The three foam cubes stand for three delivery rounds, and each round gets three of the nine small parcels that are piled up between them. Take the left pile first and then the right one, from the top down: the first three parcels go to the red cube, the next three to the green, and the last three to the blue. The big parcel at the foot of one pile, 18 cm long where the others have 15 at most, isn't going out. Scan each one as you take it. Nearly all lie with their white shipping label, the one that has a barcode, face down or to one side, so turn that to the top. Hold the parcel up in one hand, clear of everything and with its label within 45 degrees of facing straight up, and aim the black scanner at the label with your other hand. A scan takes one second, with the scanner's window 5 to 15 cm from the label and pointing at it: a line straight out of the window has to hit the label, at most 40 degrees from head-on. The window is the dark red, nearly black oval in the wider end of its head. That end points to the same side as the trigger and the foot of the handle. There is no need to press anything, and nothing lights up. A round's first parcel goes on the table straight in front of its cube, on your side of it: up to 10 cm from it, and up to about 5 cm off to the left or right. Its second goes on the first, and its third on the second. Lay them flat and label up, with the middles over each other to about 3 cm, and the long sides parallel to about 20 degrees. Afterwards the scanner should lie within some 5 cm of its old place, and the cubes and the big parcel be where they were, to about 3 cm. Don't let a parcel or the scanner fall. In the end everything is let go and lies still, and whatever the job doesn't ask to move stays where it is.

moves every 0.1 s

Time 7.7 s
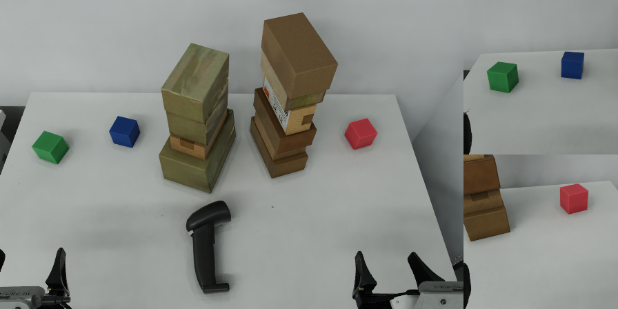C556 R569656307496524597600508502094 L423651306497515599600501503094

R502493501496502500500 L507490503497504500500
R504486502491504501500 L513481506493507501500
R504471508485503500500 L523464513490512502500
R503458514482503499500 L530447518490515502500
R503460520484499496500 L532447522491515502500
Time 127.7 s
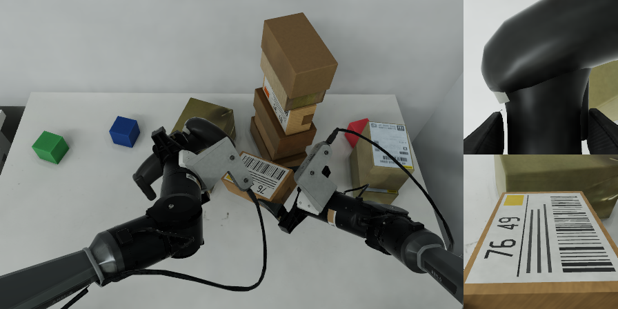C556 R524661343433550556559488580078 L482636350490550586549578460054

R510498494500506502490 L501505495497498496490
R520497488500511503490 L502511490494495492490
R528499479500515504490 L500516486492492488490
R535503475500518504490 L499519483490490485490
R528504482500514503490 L500515485492492488490
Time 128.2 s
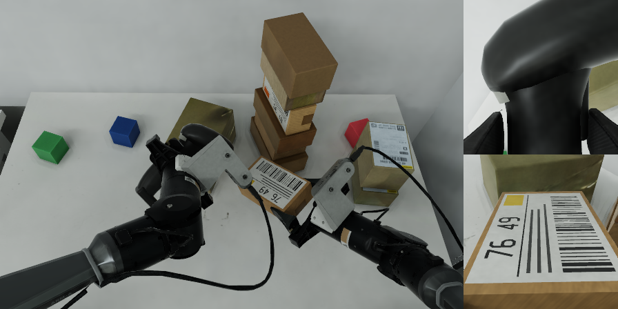C556 R532659335441546566570490570078 L481639347489557582562568461054

R530498491502515503490 L501518483491491488490
R534491499505517504490 L502520481490490486490
R536483506508517504490 L503522480490489485490
R535478511509516504490 L504522481490490485490
R529477513509513504490 L504521483491491488490
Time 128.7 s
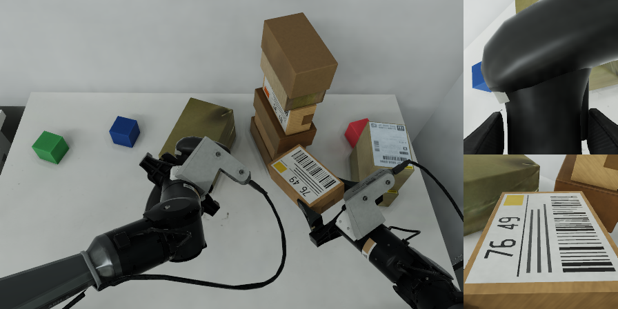C556 R545652336455536582584487552078 L481644341489566574579551467054

R528477514509511503490 L506522483491492489490
R529475516509511503490 L508524483491492489490
R529471517511511503490 L509525484491493488490
R530468518512511503490 L510527484491492488490
R531467518512511504490 L511529483491492488490
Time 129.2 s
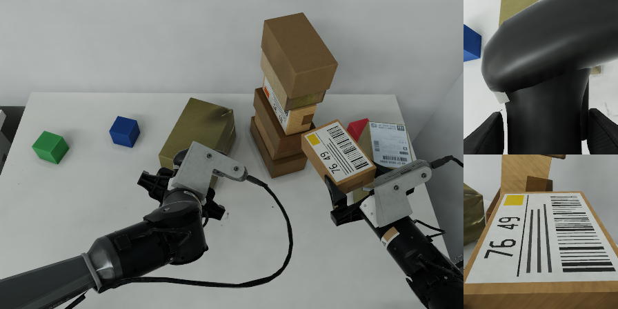C556 R557642342469524592592485535078 L482649337490573568591535476054

R530469517511511504490 L512528484491492489490
R532472517511512505490 L514531483490492488490
R535475518511513506490 L515534481489491488490
R530481516509511505490 L514532482490492489490
R532491519506513507490 L515536479489491489490
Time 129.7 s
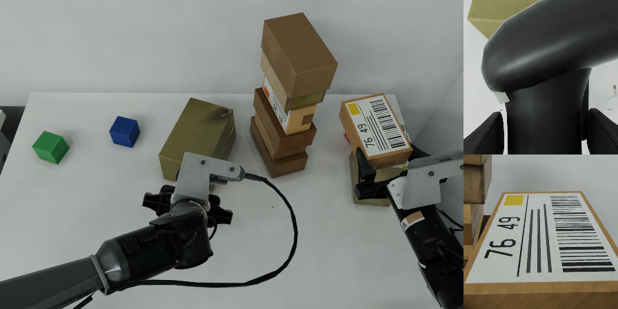C556 R570633348486512598598488516078 L485656332493579561598518488054

R535498521505515509490 L517541476487489488490
R537507522503516509490 L518547472484487487490
R535512520503516508490 L518551469483487487490
R523508514503511505490 L513541475486491491490
R515512510503507502490 L511542477488492493490
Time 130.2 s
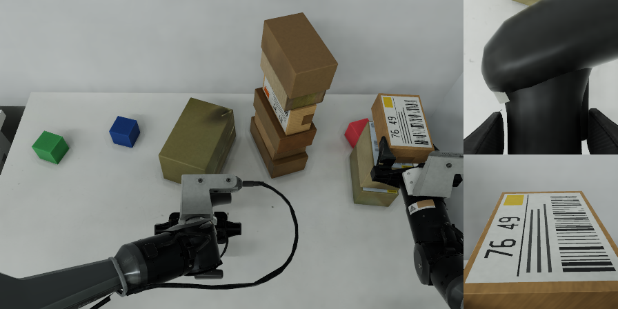C556 R583639354507513599600501493078 L489668326496587549600502505054

R510517508503505500490 L510545478488492494490
R504521506503502499490 L508548482491495497490
R501522503503500498490 L505546487494498499490
R498516502504498497490 L503540490495500500490
R496511502504498497490 L501534491496500500490
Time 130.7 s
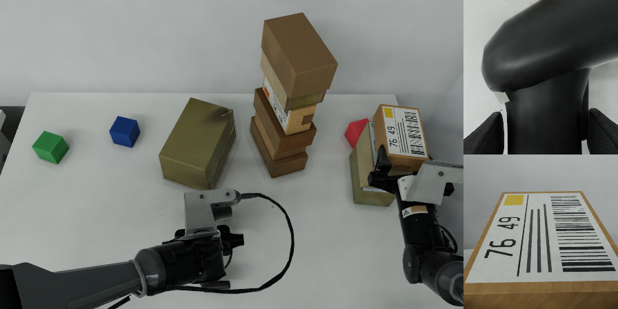C556 R586649356511515598599503488078 L491681323496590544599499511054

R495506501504497497490 L500529491496500500490
R496504501504498497490 L499526490496500500490
R496502501504498497490 L499521490496500501490
R496501501504498497490 L498518490496500501490
R496501500503498497517 L498516489496501501527
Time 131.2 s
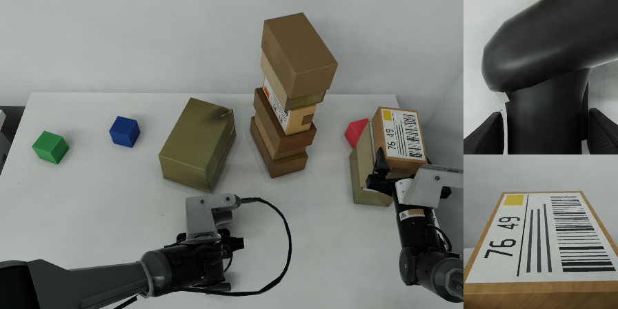C556 R586651356512513598599502488079 L491685323496589545599499512056

R495502500502497498517 L498516489495501501527
R495502499501497498515 L497514487495500501522
R495502498501497498500 L496512486494500502500
R493501487500497499500 L497504482494500502500
R492501477500497499500 L498496478494500501500
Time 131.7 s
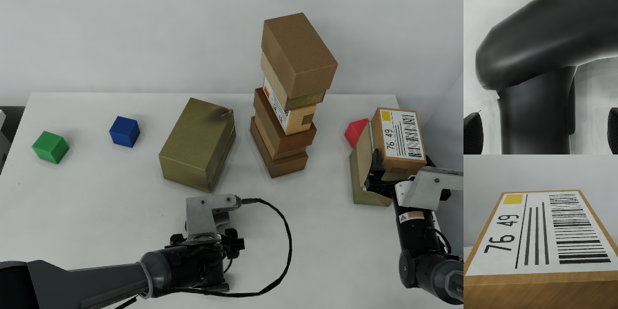C556 R586651355512513598599502488093 L491685323497589545599498511080

R491499466500497499500 L499486474494500501500
R491499460500497498500 L500478472494500501500
R492499468500497498500 L499485475494500501500
R489493484499496499500 L493489477494500502500
R485486497497495501500 L488491478494501502500
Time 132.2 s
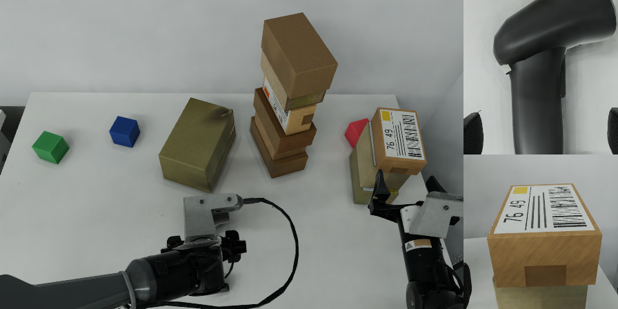C556 R584649342511514598599503488093 L492675318497590544599498511080

R483476504494495503500 L476492483495501501500
R481468508493496505500 L466495488495501501500
R485474507493497504500 L467503491495500502500
R483474506492496503500 L469507492495500503500
R483472506491496503500 L470508492496500503500
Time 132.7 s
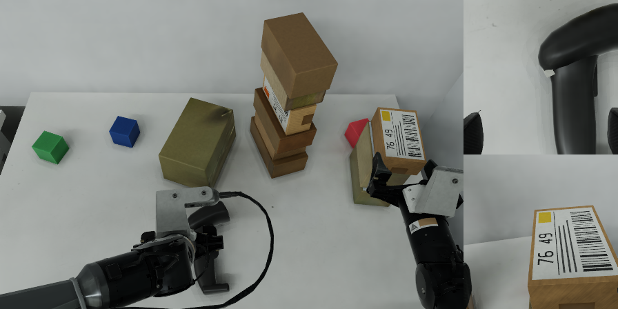C556 R578636344506524597599510491093 L481666317499589546599496510080

R481469506491496503500 L470508492496501503500
R478470510490494499500 L480511492495501503500
R475472514489493496500 L490514492495501503500
R474474517489492495500 L496516491495501503500
R473478521488491494500 L497517490494501503500
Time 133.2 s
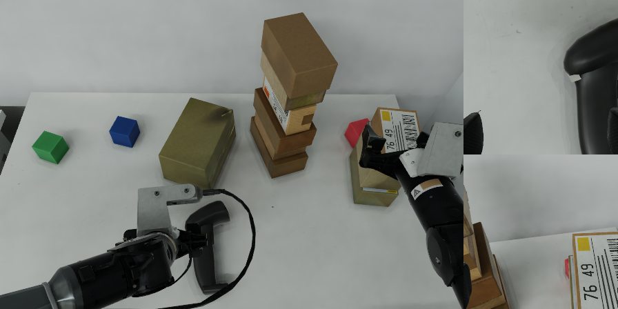C556 R569621346499534594599512496093 L475664317498588547599497510080

R472482524488490494500 L497517491494501502500
R471483526488489493500 L497516491494501502500
R482492520492493493500 L498514492495500502500
R482491520493493493500 L500510494497500501500
R479488522493492493500 L500507497
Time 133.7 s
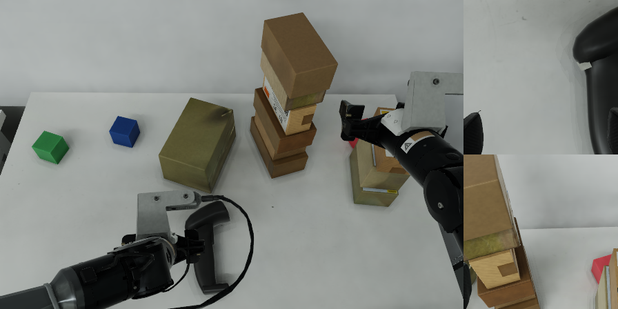C556 R558612352489546588599511507093 L474667315496590544600499510080

R476483524493490493500 L500505499
R475483523493489493500 L502503500
R477486520494490493500 L502501500
R480490518495491493500
R484493516496493494500
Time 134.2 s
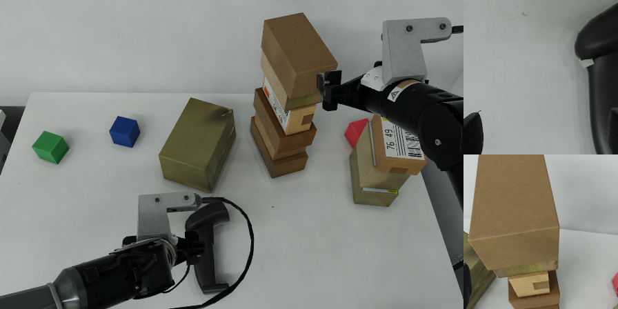C556 R547603359479555581597507521093 L474668315496590543600500510080

R491497513497495495500
R493499511498496495500
R494499510498496494500
R494499510499496494500
R494499510499496495500
